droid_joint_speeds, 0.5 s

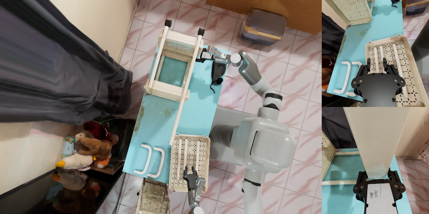R joints -17 19 37 -117 17 42 28, 434 -445 164, 93 -1 -37, -1 -100 0, 48. L joints -38 110 59 -119 -53 -20 -51, 294 250 225, 26 -78 -57, -95 -11 -28, 34. Camera 532 -1 1648, 2 -4 -100, -96 -26 -1

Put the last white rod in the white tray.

[0.00, 0.00, 0.00, 0.00, 0.00, 0.00, 0.00, 0.94, -0.29, -0.68, -0.71, 0.27, 0.05, 0.62, -0.39, 0.48]
